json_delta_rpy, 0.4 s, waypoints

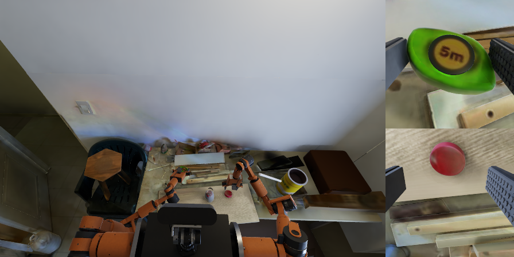R 409 -281 123, 0 -1 -100, 1 100 -1, 71. L 553 60 119, 74 -22 -63, -17 -97 14, 68. Camera -80 -14 1319, 66 1 -75, 3 -100 1

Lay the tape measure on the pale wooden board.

{"right": {"position": {"x": 0.1, "y": -0.2, "z": -0.1}, "grip": 1.00}, "left": {"position": {"x": -124.1, "y": 34.2, "z": -42.1}, "rotation": {"roll": 0.3, "pitch": 2.6, "yaw": 0.0}, "grip": 0.79}}
